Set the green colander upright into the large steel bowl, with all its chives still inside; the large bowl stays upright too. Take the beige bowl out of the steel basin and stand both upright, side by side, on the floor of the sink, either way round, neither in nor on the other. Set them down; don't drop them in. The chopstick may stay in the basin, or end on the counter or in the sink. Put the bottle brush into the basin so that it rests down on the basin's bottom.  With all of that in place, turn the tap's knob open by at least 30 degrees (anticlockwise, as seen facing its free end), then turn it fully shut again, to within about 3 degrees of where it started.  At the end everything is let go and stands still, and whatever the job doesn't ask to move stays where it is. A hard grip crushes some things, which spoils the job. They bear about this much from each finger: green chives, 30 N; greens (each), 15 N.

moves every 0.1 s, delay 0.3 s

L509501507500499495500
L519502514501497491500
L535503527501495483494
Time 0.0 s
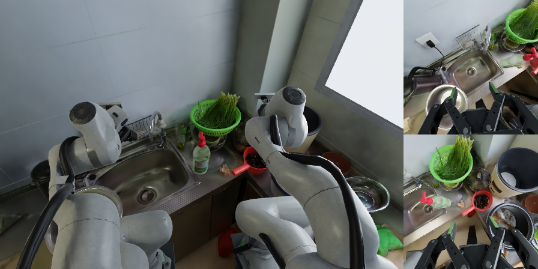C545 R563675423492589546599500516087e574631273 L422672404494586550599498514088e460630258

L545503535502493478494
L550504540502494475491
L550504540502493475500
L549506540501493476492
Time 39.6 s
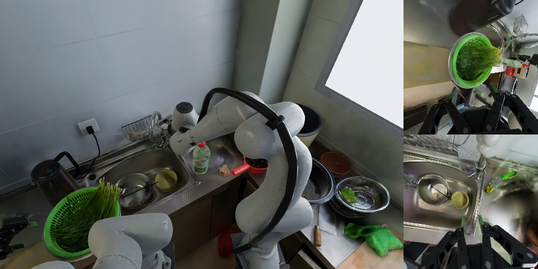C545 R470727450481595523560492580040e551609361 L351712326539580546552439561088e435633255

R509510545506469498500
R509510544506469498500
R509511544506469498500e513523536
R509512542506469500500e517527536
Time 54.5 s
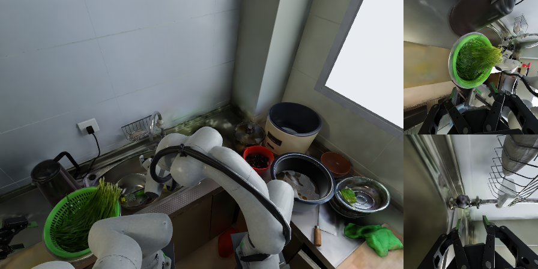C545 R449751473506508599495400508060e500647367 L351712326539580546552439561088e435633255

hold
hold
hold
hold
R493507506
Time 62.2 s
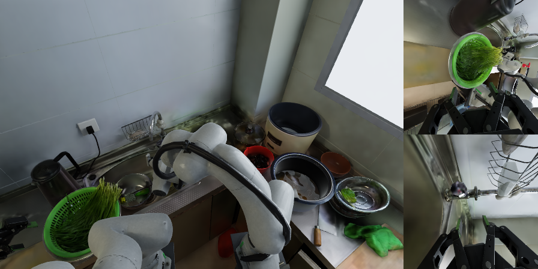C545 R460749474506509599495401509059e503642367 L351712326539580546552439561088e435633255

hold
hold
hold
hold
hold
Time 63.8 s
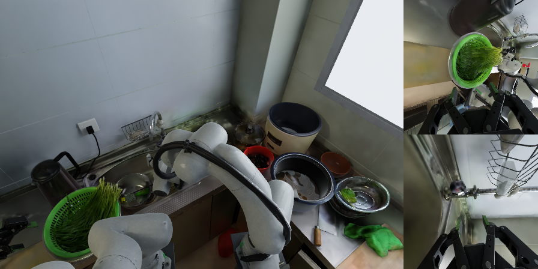C545 R459749474506509599495401509059e503642367 L351712326539580546552439561088e435633255

done
